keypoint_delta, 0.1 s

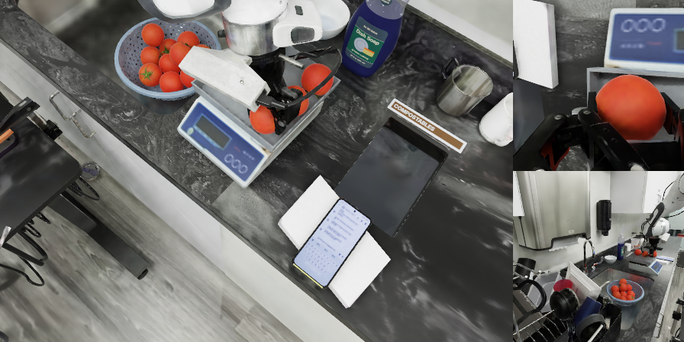R 51 553 350, 16 97 -19, -73 24 63, 59. Camera 672, 5 91 41, 100 -6 0

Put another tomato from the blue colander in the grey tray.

R508507499478509530537491479
